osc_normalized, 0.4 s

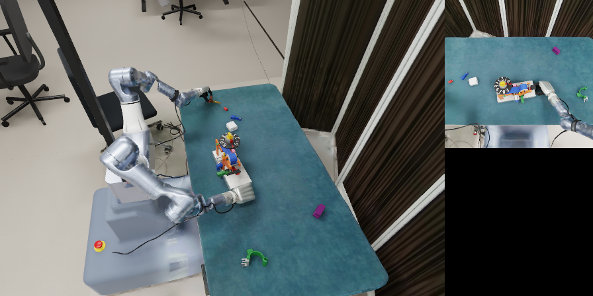R 434 -127 18, -14 83 -54, 99 17 0, 0, tips -16 102 94, -37 108 127, -34 77 77, -48 82 64, -65 80 58. L 410 565 31, 53 -20 -82, 42 91 5, 14, tips -6 102 109, 12 112 144, 13 82 71, 32 78 72, 49 80 66. Camera 225 -829 1142, 12 65 -75, 98 -19 -1

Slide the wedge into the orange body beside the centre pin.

[0.000, 0.000, 0.000, 0.000, 0.000, 0.000, 1.00, 0.000, 0.000, 0.000, 0.000, 0.000, 0.000, 0.000, 0.000, 0.000, 0.000, 0.000, 0.000, 0.000, 0.000, 0.000, -0.004, -0.325, 0.058, -0.034, -0.008, -0.231, 1.00, 0.000, 0.000, 0.000, 0.000, 0.000, 0.000, 0.000, 0.000, 0.000, 0.000, 0.000, 0.000, 0.000, 0.000, 0.000]
